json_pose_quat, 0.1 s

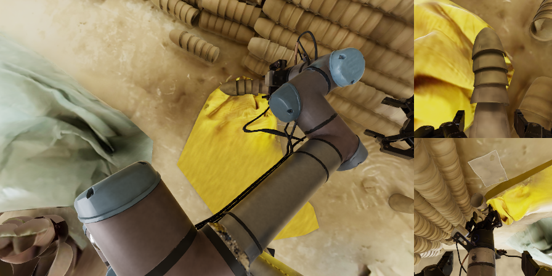R 563 -375 249, 32 84 -43, -93 36 1, 87. L 664 -130 68, 12 34 -93, 97 15 18, 66. Camera 421 -11 754, 4 9 -100, 16 -98 -8
{"right": {"position": [0.563, -0.375, 0.249], "rotation": [0.438, -0.476, 0.699, 0.304], "gripper": 0.087}, "left": {"position": [0.664, -0.130, 0.068], "rotation": [0.064, -0.628, -0.756, -0.174], "gripper": 0.066}}

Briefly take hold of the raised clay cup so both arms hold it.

{"left": {"position": [0.667, -0.125, 0.050], "rotation": [0.063, -0.629, -0.755, -0.174], "gripper": 0.067}}
